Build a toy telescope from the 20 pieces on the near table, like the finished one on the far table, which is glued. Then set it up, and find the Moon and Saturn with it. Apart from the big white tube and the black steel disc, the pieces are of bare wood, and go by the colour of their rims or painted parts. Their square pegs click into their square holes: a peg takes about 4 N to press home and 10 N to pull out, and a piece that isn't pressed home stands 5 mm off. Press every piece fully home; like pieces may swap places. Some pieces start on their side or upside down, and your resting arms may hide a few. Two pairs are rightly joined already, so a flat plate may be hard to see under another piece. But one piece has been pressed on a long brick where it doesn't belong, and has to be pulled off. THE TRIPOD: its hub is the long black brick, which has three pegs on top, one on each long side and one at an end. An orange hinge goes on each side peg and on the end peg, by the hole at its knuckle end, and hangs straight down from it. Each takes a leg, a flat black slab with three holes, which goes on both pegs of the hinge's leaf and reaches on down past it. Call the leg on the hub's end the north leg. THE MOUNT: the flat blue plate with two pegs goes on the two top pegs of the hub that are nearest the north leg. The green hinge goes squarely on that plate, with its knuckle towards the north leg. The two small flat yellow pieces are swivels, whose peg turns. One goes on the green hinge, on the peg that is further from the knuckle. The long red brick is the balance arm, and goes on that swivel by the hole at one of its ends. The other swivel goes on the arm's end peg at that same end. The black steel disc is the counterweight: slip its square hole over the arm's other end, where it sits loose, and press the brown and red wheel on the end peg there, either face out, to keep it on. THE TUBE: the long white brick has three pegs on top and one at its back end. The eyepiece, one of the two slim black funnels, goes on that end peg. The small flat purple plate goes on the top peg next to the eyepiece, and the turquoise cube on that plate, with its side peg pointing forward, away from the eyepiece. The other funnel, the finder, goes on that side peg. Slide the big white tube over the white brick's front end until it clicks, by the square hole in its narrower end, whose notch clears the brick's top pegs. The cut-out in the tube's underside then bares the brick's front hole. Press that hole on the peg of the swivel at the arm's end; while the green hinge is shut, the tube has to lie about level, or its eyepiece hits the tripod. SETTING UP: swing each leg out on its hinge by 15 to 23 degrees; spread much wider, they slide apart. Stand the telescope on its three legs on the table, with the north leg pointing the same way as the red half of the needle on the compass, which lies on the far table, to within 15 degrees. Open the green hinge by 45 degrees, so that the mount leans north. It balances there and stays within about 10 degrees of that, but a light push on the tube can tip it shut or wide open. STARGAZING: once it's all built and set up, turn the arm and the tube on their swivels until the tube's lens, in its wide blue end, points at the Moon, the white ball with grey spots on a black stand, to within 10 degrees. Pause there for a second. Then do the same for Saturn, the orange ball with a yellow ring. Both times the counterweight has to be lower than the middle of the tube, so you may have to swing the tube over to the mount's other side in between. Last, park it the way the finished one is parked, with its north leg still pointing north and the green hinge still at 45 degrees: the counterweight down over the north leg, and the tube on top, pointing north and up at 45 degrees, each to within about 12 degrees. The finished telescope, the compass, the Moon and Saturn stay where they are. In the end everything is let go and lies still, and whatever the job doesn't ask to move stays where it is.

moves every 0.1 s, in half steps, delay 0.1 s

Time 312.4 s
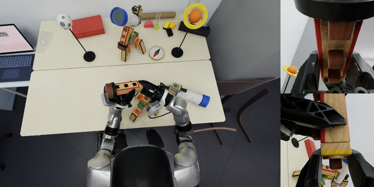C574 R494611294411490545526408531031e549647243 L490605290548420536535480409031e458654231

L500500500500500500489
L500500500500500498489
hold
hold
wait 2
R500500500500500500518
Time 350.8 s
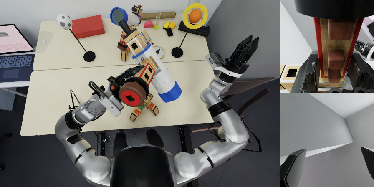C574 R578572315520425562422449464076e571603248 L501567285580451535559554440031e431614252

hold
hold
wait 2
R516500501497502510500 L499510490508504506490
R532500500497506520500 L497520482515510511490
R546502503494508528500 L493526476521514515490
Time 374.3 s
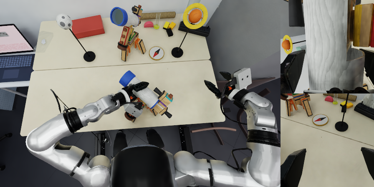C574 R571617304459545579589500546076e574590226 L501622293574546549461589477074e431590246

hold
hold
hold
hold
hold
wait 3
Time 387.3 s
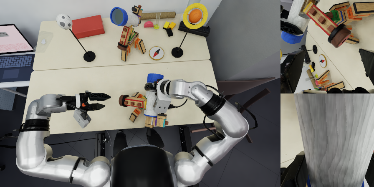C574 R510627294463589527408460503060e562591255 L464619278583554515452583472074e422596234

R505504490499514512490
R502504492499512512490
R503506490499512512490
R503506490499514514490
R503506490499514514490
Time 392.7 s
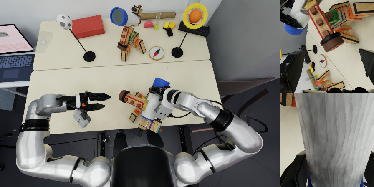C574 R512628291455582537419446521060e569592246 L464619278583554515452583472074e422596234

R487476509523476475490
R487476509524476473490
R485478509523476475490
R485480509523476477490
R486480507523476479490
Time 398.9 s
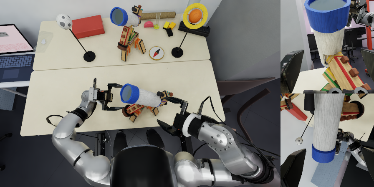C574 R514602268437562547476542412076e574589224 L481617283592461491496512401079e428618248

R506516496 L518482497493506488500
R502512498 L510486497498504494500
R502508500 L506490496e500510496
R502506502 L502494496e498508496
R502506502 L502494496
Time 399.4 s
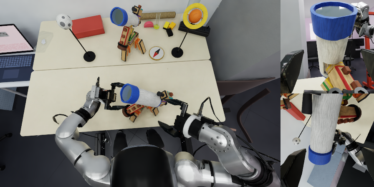C574 R514604267437563546479543412076e575590221 L483615283588453492494505400079e429620248

R502506502 L502496496506502502500
R502504502 L502496496
L502498496
hold
hold
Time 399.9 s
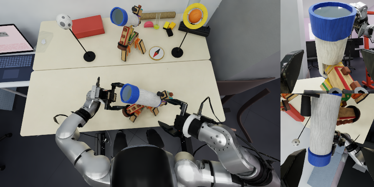C574 R514605267438564545479542412076e575590221 L483614283588454491493507400079e429620248

hold
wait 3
L528486498498498498500
L556472495
L567470492
L563476490496500498500e512512509
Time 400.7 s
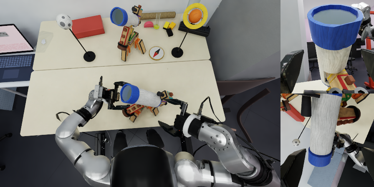C574 R515604267438564545479542412076e575590221 L489611283588453492495508400079e430620249

L548484493e510518505
L538484494498502496500
L524486497
L516492497
L508496496498500500488
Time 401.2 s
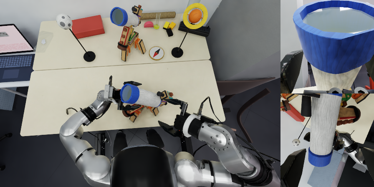C574 R515604267438564545479542412076e575590221 L497607282587451493495507400079e432621250

L506498496498500500488
L504500496500502500493
hold
hold
hold
L502500500498500500479
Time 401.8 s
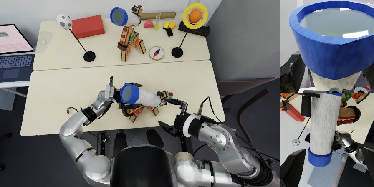C574 R515604267438564545479542412076e575590221 L498607281587451493495506400068e432621251

L502500500498500500479
L502500500498500500488
L500500500500500500488
L500500500500500500488
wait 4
L500500496504494502490
L502498492510490503490
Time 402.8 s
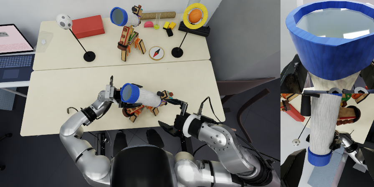C574 R515604267438564545479542412076e575590221 L498607281587452493495506400060e432621250

L503498488516480505490
L503498486520474505490
L501498484520470505490
L501500484518470503490
L501500488514468501490
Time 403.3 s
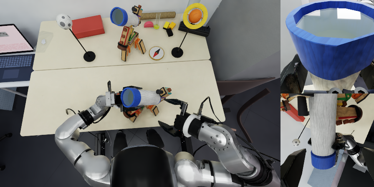C574 R515604267438564545479542412076e575590221 L499607279590456503512518402060e429620247

L501500488512466501490
L500500492510466499490
L500500492508468498490
L500500494506466498490
L500500496504462498490
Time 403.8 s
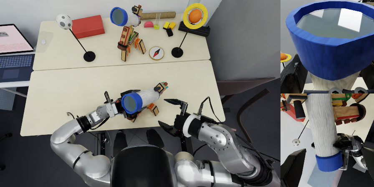C574 R515604267438564545479542412076e575590221 L499607278587456522536525410060e426619243

L500500498502464498490
L500500498500466500490
L500500500500478500490
L498500498500490500490
hold
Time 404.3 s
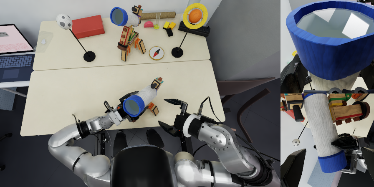C574 R515604267438564545479542412076e575590221 L499607278580455541555526421060e424620241

hold
hold
L498500500500500498516
L498502500500500500516
L500502500500500500512
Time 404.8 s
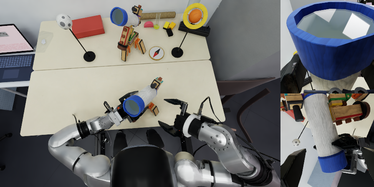C574 R515604267438564545479542412076e575590221 L499606278579455541556526421068e424620240

hold
hold
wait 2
L490508493
L479512487498502500500
L449524475
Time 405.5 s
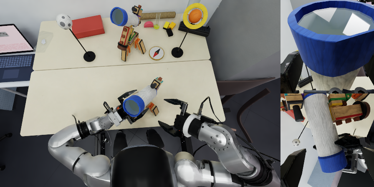C574 R515604267438564545479542412076e575590221 L498608277579455542556526421075e424620239

L428532468
L414530471
L413520475
L425510488
L434506500
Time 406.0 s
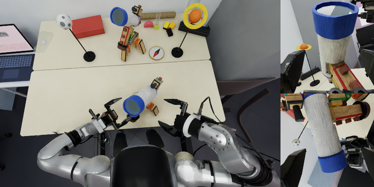C574 R515604267438564545479542412076e575590221 L483614272581456540554527420075e420616230

L456502503
L468502506
L482500505
L490502505
L494500504
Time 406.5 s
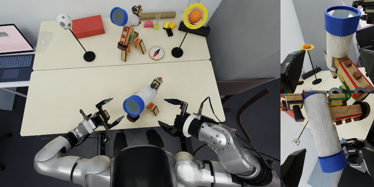C574 R515604267438564545479542412076e575590221 L475615271580455539554527420075e419615228

L496500504
L496500504
L496500504
L496500504
hold
hold
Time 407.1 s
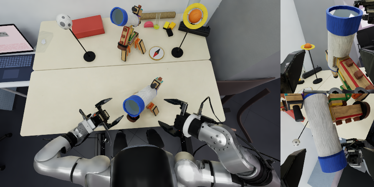C574 R515604267438564545479542412076e575590221 L475615272580455540555526420075e419615228

hold
hold
hold
hold
hold
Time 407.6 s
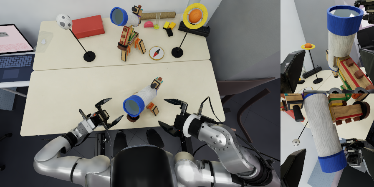C574 R515604267438564545479542412076e575590221 L475615272580455540555526420075e419614228

hold
hold
hold
hold
hold
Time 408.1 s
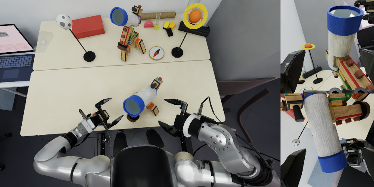C574 R515604267438564545479542412076e575590221 L475615272580455540555526420075e419614228

hold
hold
hold
hold
hold
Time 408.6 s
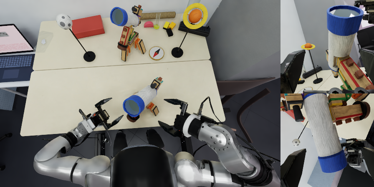C574 R515604267438564545479542412076e575590221 L475615272580455540555526420075e419614228

done
